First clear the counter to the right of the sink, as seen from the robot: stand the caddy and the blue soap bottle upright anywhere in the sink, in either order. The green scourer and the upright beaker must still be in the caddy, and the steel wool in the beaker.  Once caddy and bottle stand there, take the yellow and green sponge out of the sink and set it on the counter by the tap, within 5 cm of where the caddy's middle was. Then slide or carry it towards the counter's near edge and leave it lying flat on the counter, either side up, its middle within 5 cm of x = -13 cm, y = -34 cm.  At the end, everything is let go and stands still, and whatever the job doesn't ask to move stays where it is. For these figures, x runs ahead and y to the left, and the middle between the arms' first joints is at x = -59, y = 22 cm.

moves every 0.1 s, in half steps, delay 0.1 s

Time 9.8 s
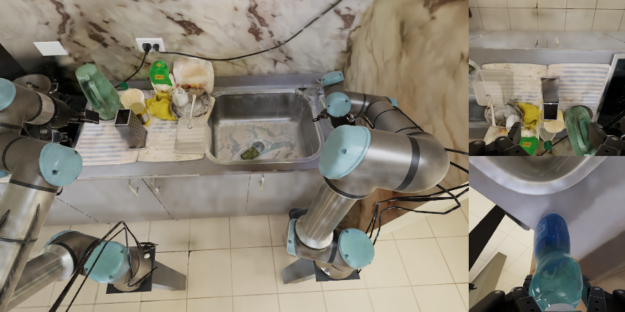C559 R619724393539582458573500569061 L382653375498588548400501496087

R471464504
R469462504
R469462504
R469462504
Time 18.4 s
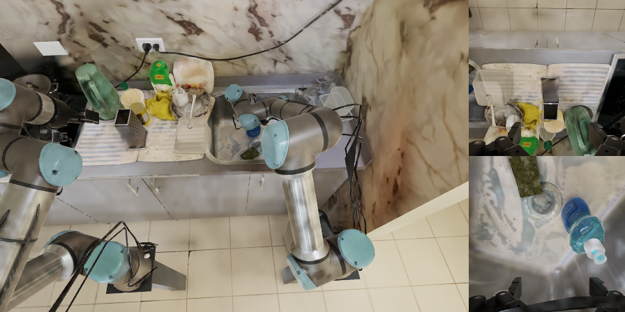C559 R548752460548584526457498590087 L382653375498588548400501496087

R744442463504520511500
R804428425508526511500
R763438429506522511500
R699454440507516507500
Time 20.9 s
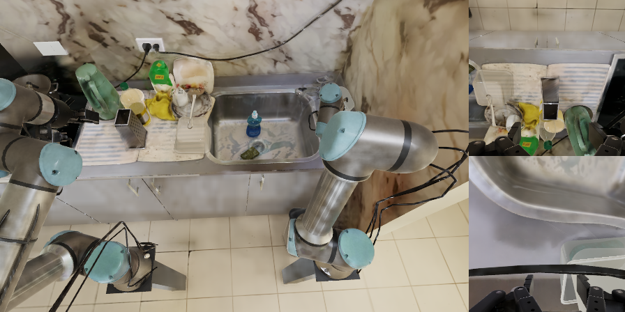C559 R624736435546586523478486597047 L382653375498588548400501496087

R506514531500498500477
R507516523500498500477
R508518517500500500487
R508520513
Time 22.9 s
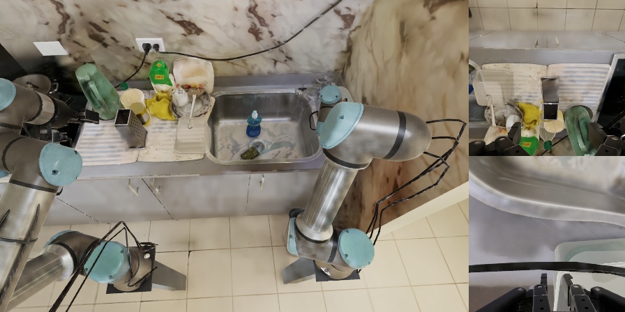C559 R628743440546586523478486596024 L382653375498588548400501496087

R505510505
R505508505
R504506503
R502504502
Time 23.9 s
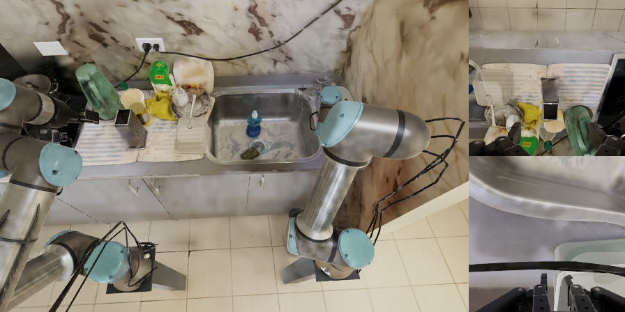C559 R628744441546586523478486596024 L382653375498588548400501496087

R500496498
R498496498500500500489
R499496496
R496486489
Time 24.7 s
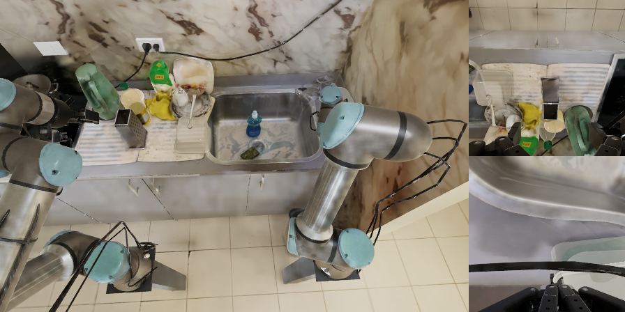C559 R628741439546585524478485596000 L382653375498588548400501496087

R488460470508500503500
R492466475506500501500
R493476481
R496484487
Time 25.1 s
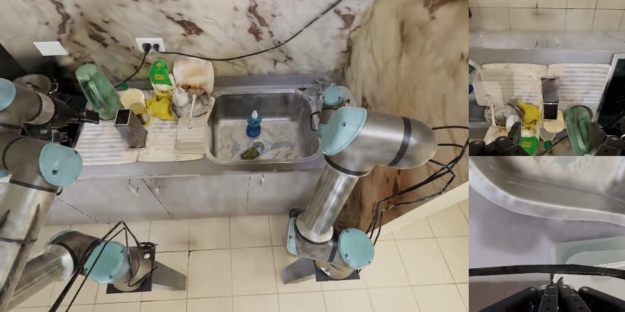C559 R626737436545585526478483596000 L382653375498588548400501496087

R497490493
R499494496
R498496498
hold
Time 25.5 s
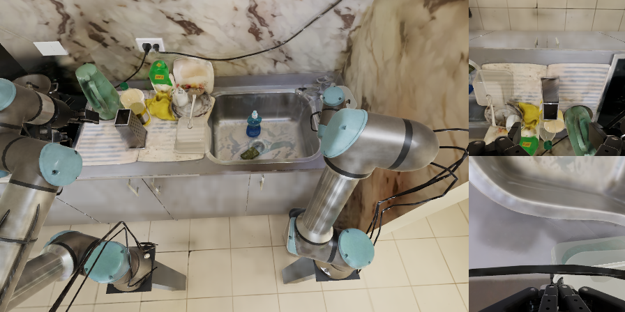C559 R626736435545585526478482596000 L382653375498588548400501496087

hold
R447492472500496500500
R342480404500488500500
R257474327500480500500
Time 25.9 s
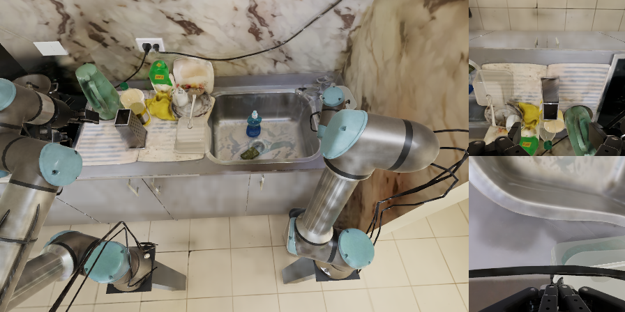C559 R623735433545585527477482596000 L382653375498588548400501496087

R281478339500480500500
R339486373500486500500
R372494382500488500500
R419498419500492500500
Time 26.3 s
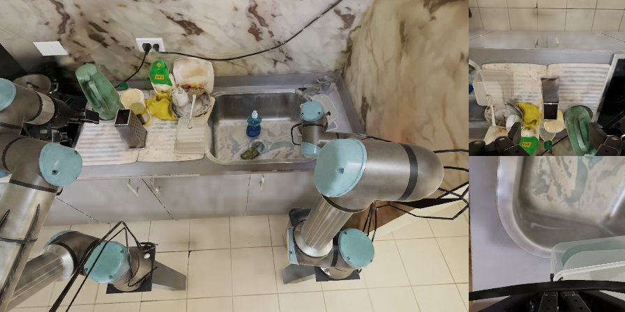C559 R597733415543585531470481594000 L382653375498588548400501496087

R446500444498494500500
R470500467
R486502484
R493502493
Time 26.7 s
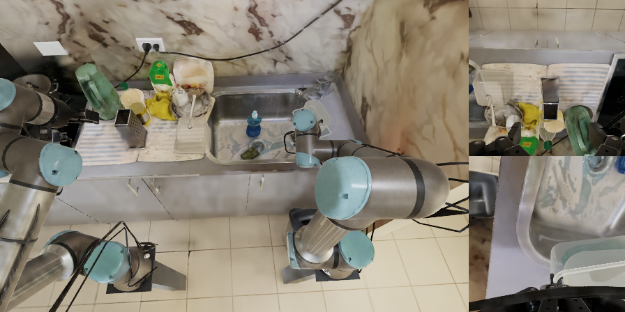C559 R591732409542585532468482593000 L382653375498588548400501496087

R497502495
hold
hold
hold
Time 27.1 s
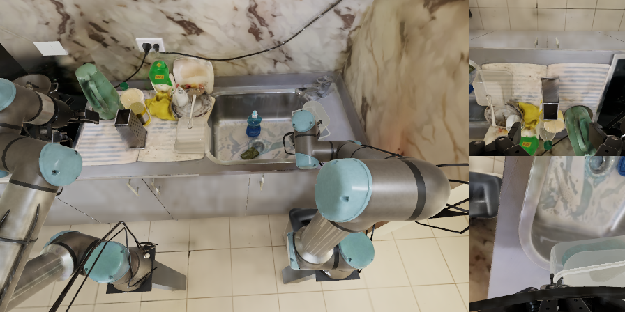C559 R590733408542585531467482593000 L382653375498588548400501496087

hold
R499506508
R489522523500506502500
R473550545499512504500
R453584570501520504500
R432622589501528506500
R413662598501534504500
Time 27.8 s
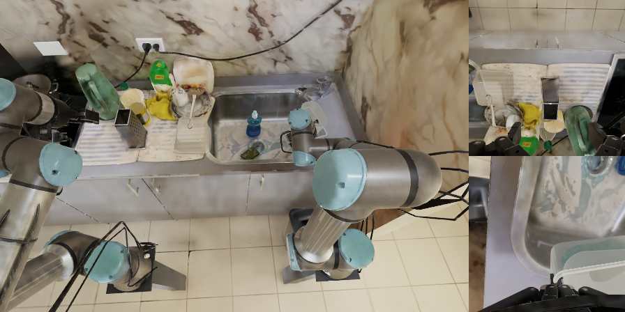C559 R587739414543586528473482595000 L382653375498588548400501496087

R396698600502538502500
R414664574500530502500
R408684565502532500500
R404700551502532498500
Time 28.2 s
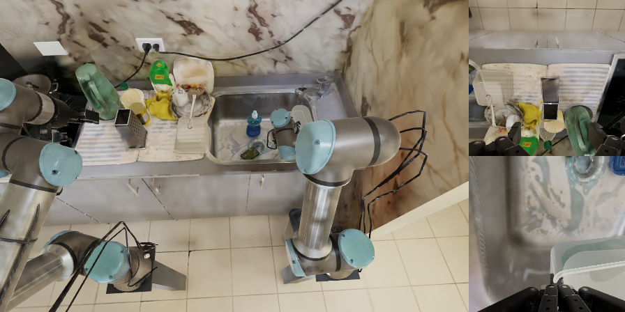C559 R576760425545586522487482597000 L382653375498588548400501496087

R399720540503534496500
R401724526505532495500
R413704514505528495500
R435660505505520497500
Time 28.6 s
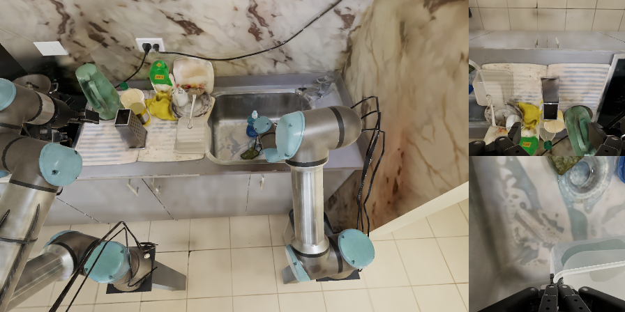C559 R564785429549585517500481598000 L382653375498588548400501496087

R458606500503514496500
R476564500502508498500
R488534500
R494516499
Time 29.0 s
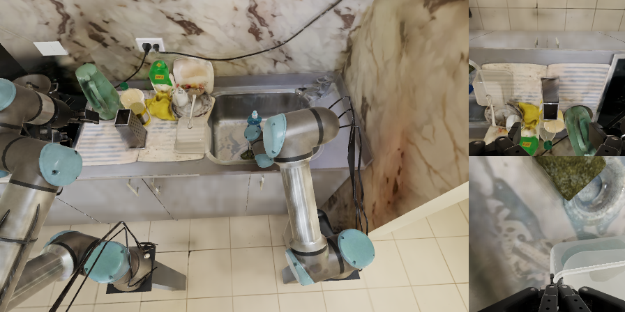C559 R559798429551585515505479598000 L382653375498588548400501496087

R496508499
R498504500
hold
hold
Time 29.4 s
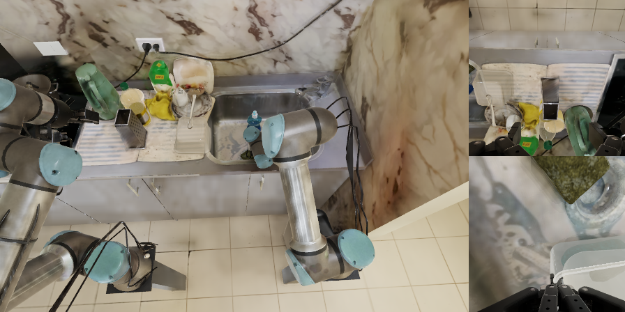C559 R559799429551585515506479598000 L382653375498588548400501496087

hold
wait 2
R500498500500500500521
R500498500500500500521
R494486499500500500521
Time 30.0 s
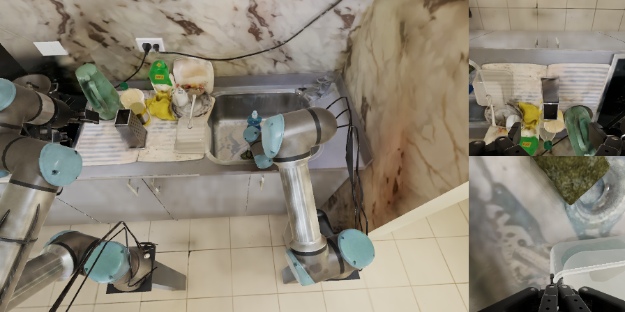C559 R559799429551585515506479598000 L382653375498588548400501496087

R486476496500500500521
R481466495500500500508
R477462493
R477462493
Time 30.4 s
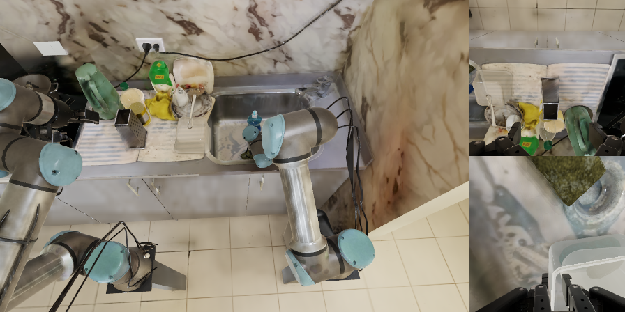C559 R557796429551585515506479598021 L382653375498588548400501496087

R477462493
R477460493
R477458491
R475458490
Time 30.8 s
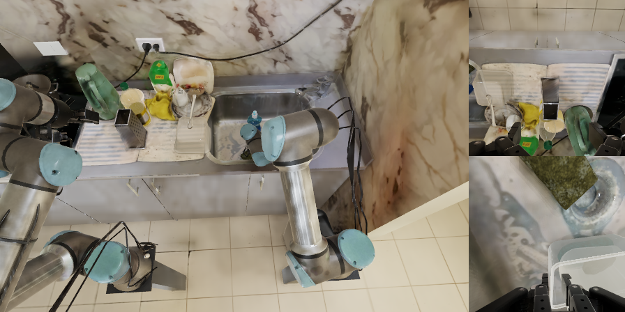C559 R554792428551585515506479598021 L382653375498588548400501496087

R477460491
R483470493
R489480494
R494488497
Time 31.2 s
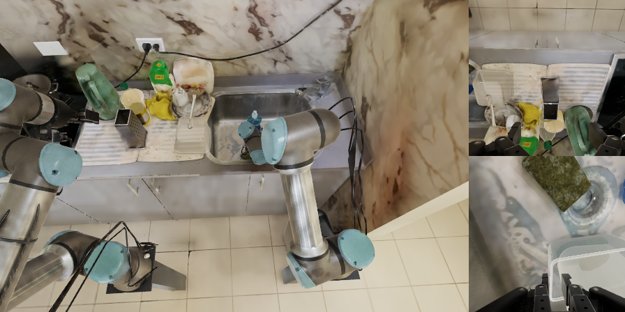C559 R552787427551585515506479598021 L382653375498588548400501496087

R496494497
R498496498
hold
R496502499498496502500
R486512502491490507500
R471526506482478514500
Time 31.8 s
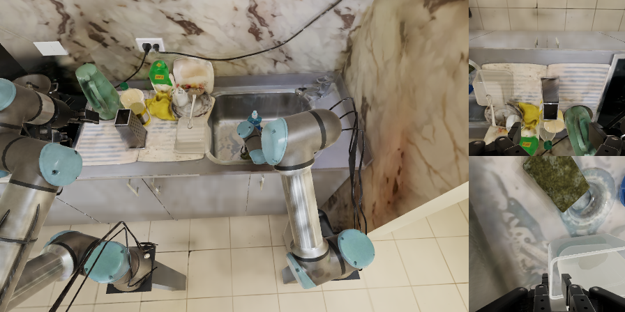C559 R551787427551585515505479598021 L382653375498588548400501496087

R452540511472466522500
R433554516463452529500
R416562518458440536500
R402564522457430542500
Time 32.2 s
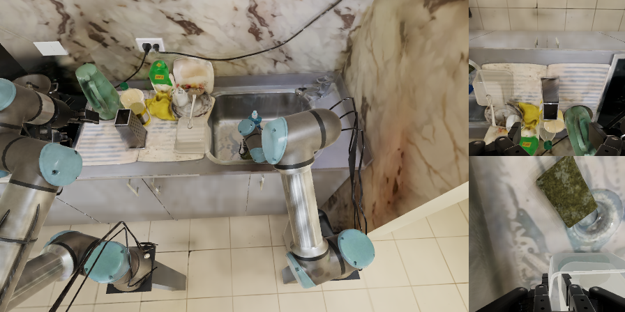C559 R546790428542590512494489599021 L382653375498588548400501496087

R394562523459424547500
R391556524464422549500
R393548525470424550500
R401538524477430547500
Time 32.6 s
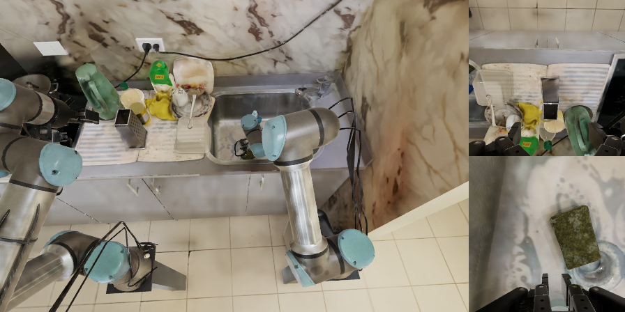C559 R532798431519598505461503592021 L382653375498588548400501496087

R416528522484440540500
R437518517489454531500
R460512510493470519500
R477508507496482512500
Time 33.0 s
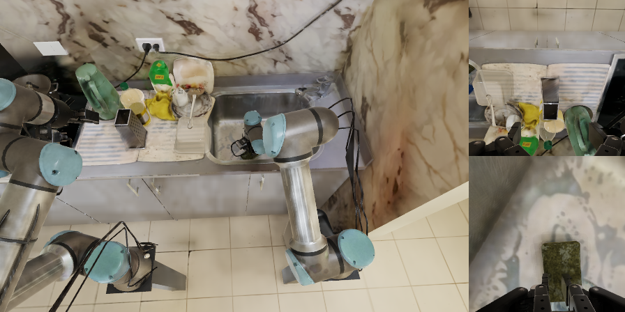C559 R522801434503600501441501580021 L382653375498588548400501496087

R490506503497490506500
R496506501
R500506502
R500504502
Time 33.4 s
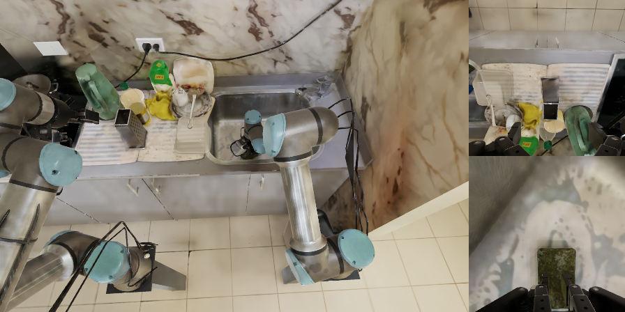C559 R521801434501600500437500578021 L382653375498588548400501496087

R500504502
hold
hold
hold
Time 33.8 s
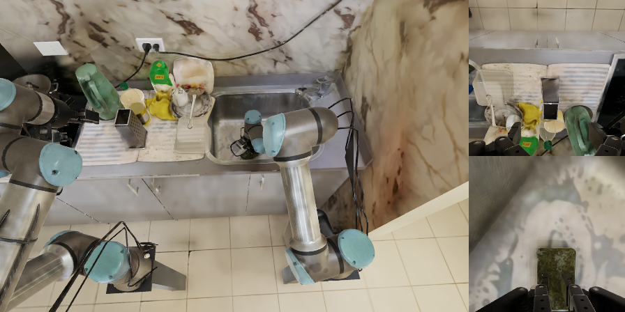C559 R521802434500600500437500578021 L382653375498588548400501496087

hold
R500508500500502500540
R500516500500502500540
R498522502500502500540
R497524504502500500540
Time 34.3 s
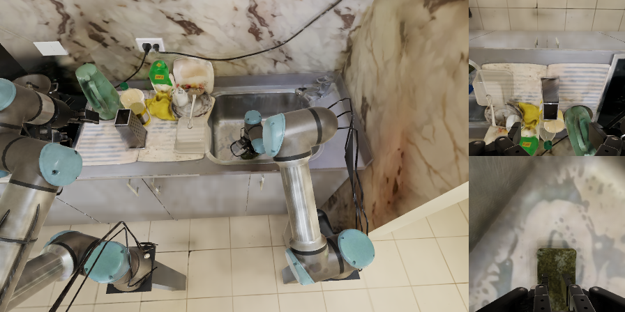C559 R521803434500600500437501578034 L382653375498588548400501496087

R497524504502500500540
R497522504502500500539
R497522504500500500527
R497520504500500500527
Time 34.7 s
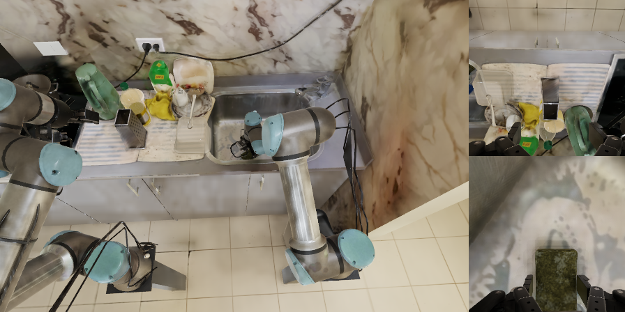C559 R521806434500600500437500578071 L382653375498588548400501496087

R496518501500500500516
R496516501
R496514501
R496512501
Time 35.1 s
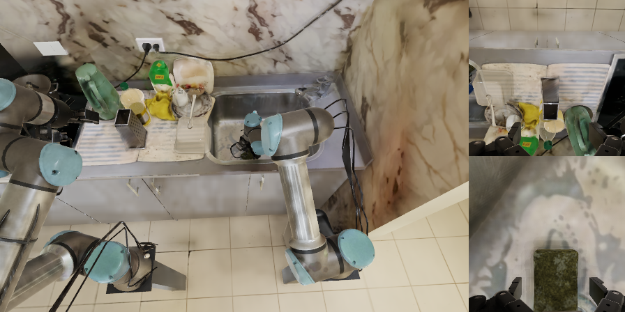C559 R521808435500600500437500578087 L382653375498588548400501496087

R498512502
R498510502
R498508502
R498508502
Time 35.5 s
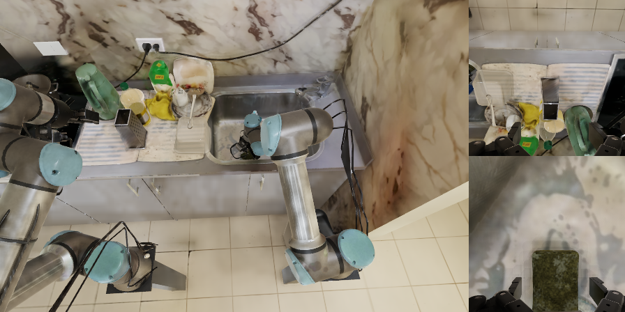C559 R521810435500600500437500578087 L382653375498588548400501496087

R498508502
R498508502
R496508499
R496508499
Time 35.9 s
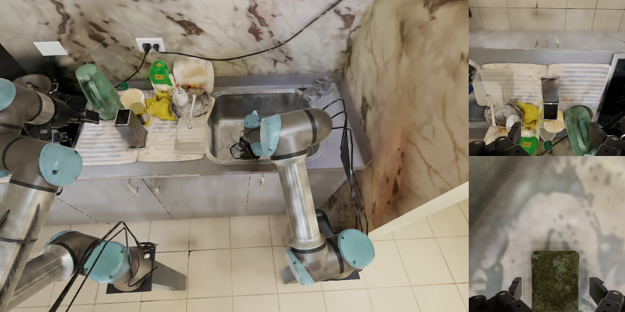C559 R521811435500600500437500578087 L382653375498588548400501496087

R496508499
R498508502
R498508502
R498506502
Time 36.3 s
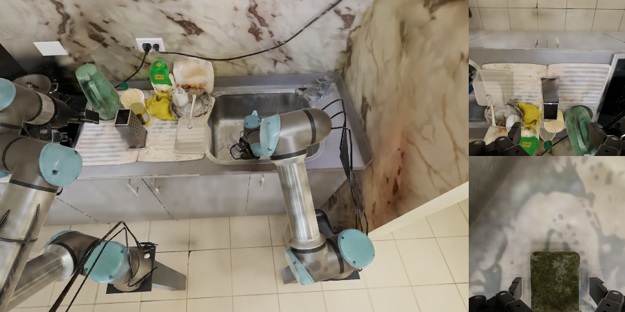C559 R520812435500600500437500578087 L382653375498588548400501496087

R498504502
hold
hold
hold
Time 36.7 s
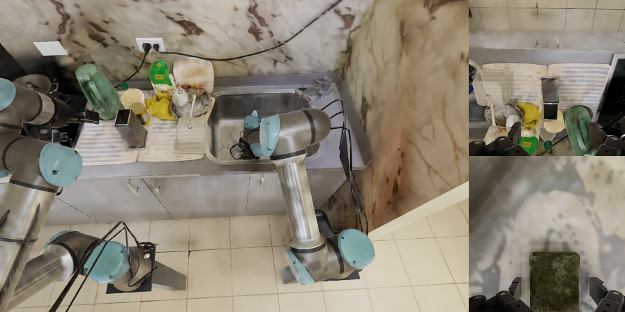C559 R520812435500600500437500578087 L382653375498588548400501496087

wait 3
R500498498500500500460
R500498498500500500460
R500496500500500500460
R500496498
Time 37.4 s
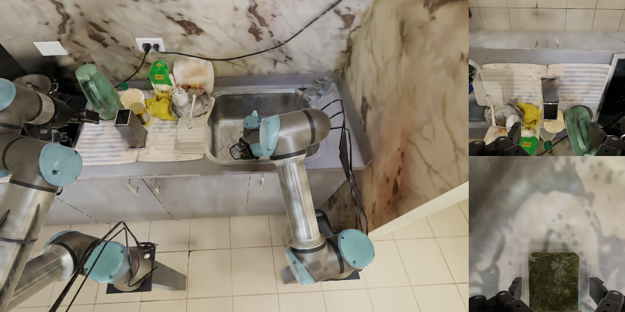C559 R520812435500600500437500578074 L382653375498588548400501496087

R500494500500500500460
R500492500500500500460
R496482499500500500460
R494472499500500500460
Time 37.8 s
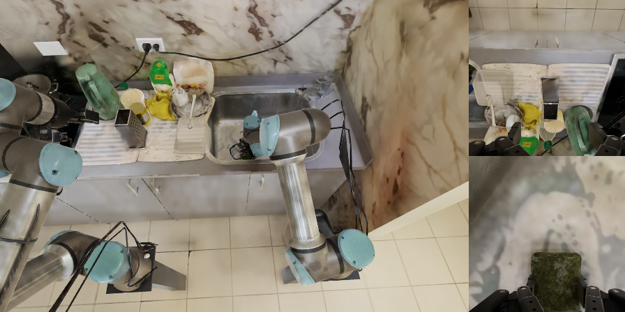C559 R520812435500600500437500578054 L382653375498588548400501496087

R494474499500500500460
R496480499
R498486500
R498492500
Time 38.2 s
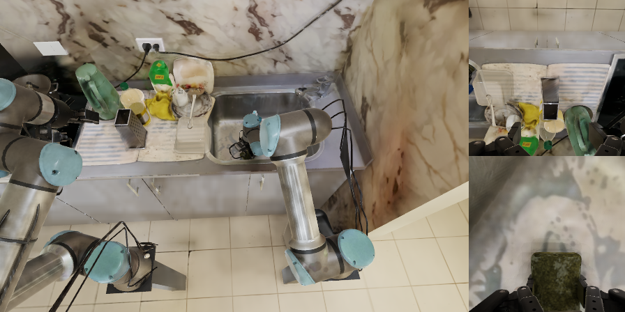C559 R519809435500600500437500578054 L382653375498588548400501496087

R500494500
hold
hold
hold
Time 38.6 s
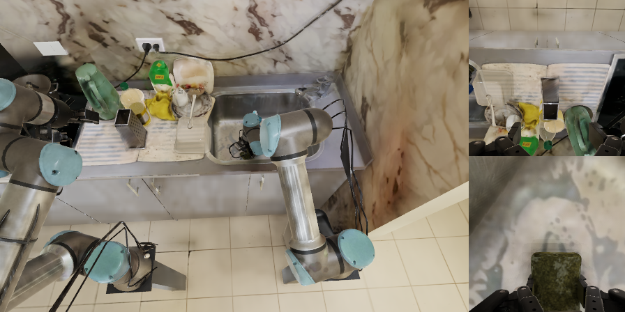C559 R519808435500600500437500578054 L382653375498588548400501496087

hold
R509486505
R530438518502500498490
R564370534503498496490
R601294541505496495490
R592318536505496497490
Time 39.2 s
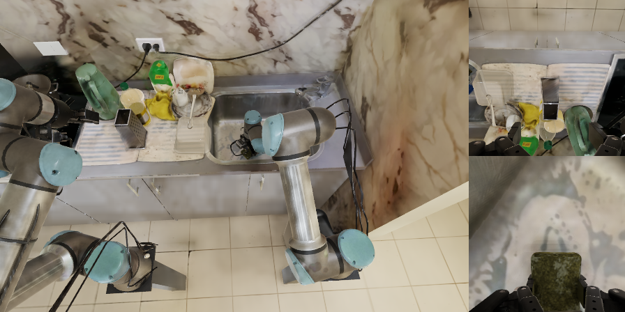C559 R523799438501600501437500578054 L382653375498588548400501496087

R617274527505496495490
R638244510507496493490
R615290503505496495490
R630270485505496493490
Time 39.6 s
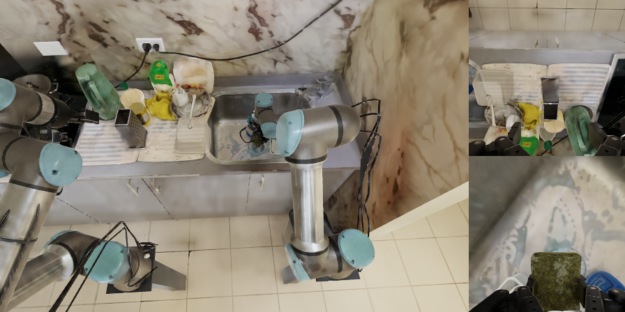C559 R538771441503600503436499577054 L382653375498588548400501496087

R630274469505496493490
R603326471503496494490
R597338462503496494490
R574378466
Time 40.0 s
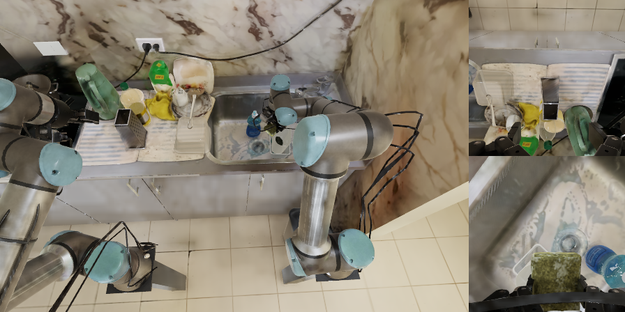C559 R551747438505600505434500576054 L382653375498588548400501496087

R552416473
R533448483
R520472491
R511486496
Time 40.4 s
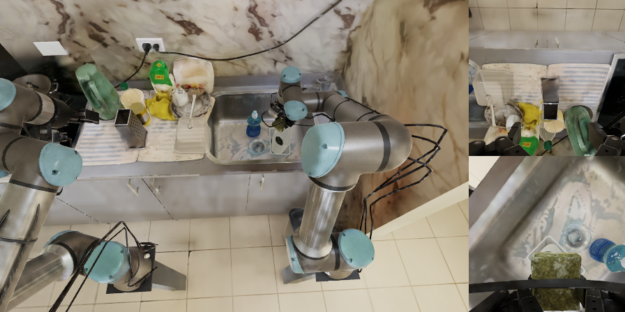C559 R557737435506600506434500575054 L382653375498588548400501496087

R506494499
hold
hold
hold
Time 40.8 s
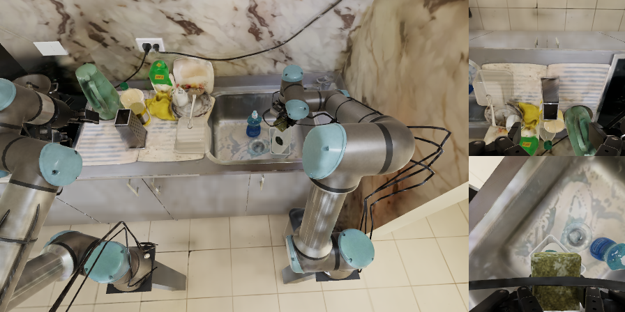C559 R558736435507600506434500575054 L382653375498588548400501496087

hold
R531512521500512498490
R617538568503540494490
R737574620503578490490
R722568609503572490490
R678554585503558494490
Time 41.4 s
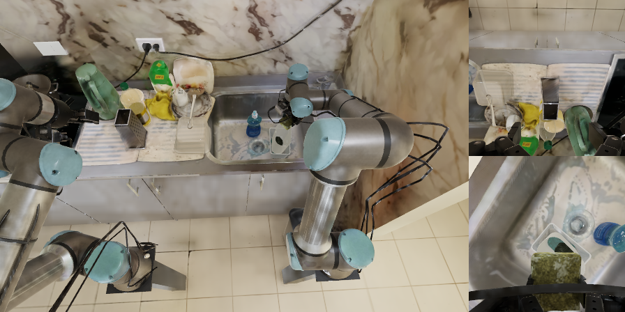C559 R574741444510599505449501586054 L382653375498588548400501496087

R736574585503572490490
R683558561503556494490
R747578565505572491490
R692562544503556492490
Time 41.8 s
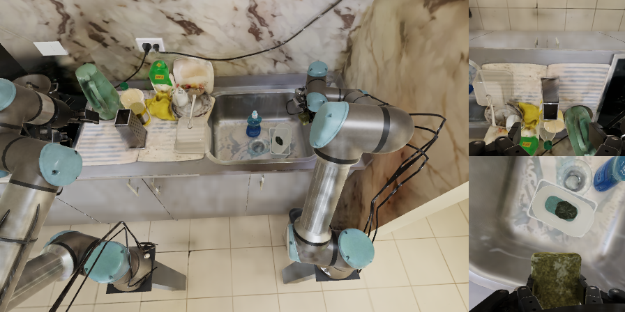C559 R599748453514599503473501596054 L382653375498588548400501496087

R683560535503552492490
R626542523503536494490
R581528514503524496490
R545516509502512498490
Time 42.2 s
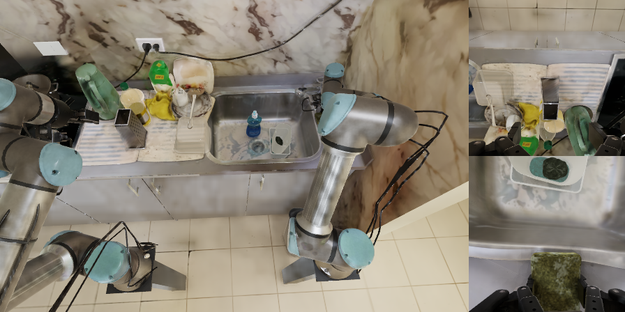C559 R619755457518598501493500600054 L382653375498588548400501496087

R521508505500506500490
R510506503
R506504501
hold
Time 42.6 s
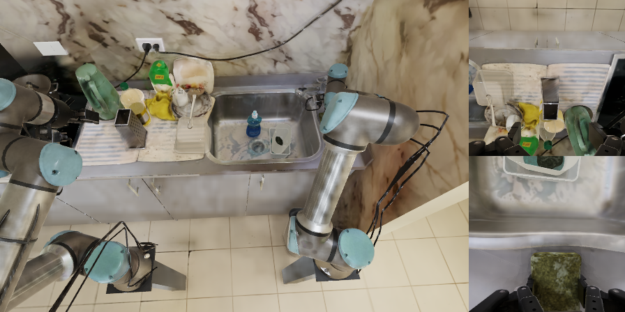C559 R622755457518598501495500600054 L382653375498588548400501496087

hold
hold
hold
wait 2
R498500500500500500533
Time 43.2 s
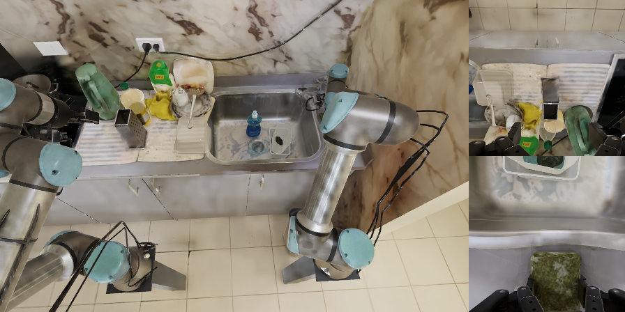C559 R622756457518598500496500600054 L382653375498588548400501496087

R498502500500500500533
R498504500500500500533
R498504500500500500533
R498504500500500500528
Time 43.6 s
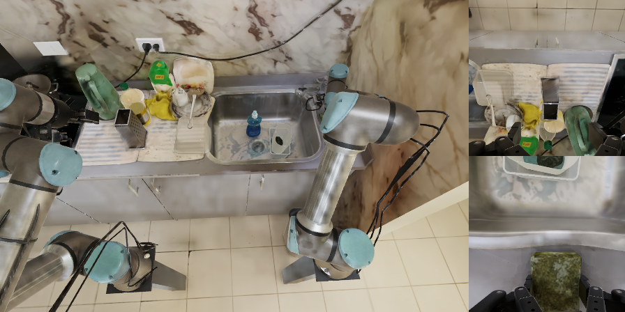C559 R622756457518598500496500600074 L382653375498588548400501496087

R500504500500500500513
hold
hold
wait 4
R500500500500500500460
